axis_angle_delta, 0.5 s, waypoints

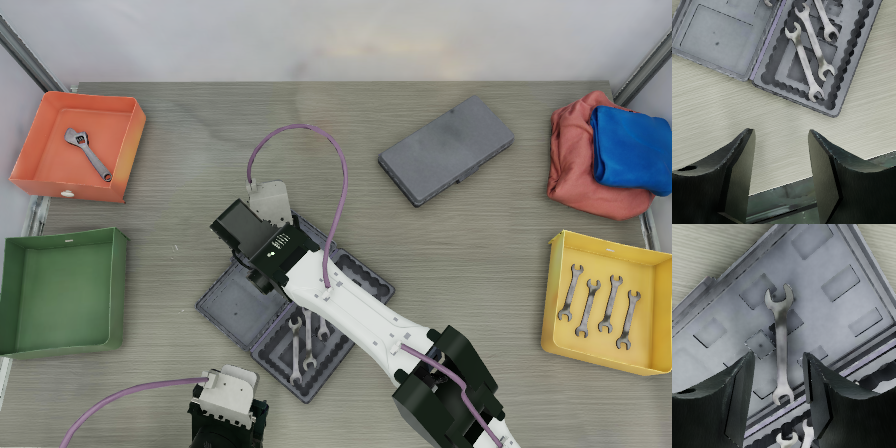R 382 94 41, 44 11 -89, 22 -98 0, 38. L 159 121 128, 77 -23 -59, -28 -96 2, 44. Camera 135 -7 863, 37 1 -93, 1 -100 0

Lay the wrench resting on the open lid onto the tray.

right position: 0.1 0.1 -1.7; rotation: -0.69 0.72 -0.02 1.3; gripper: 3.8
left position: 0.0 0.0 0.0; rotation: 0.04 -0.81 0.59 0.1; gripper: 4.4
